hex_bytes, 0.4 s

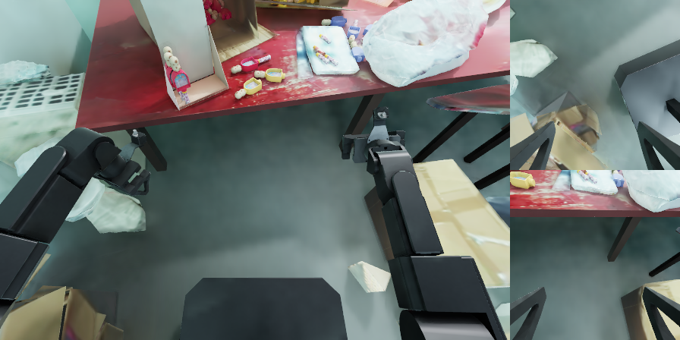R 305 505 400, 11 53 84, 99 -16 -3, 99. L -328 532 268, 0 100 -1, 91 -1 -41, 84. Base. Camera 618, -1 86 51, 100 1 0

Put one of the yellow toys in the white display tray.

80080080080080080002F8008008008008008002B78FB7F17B8
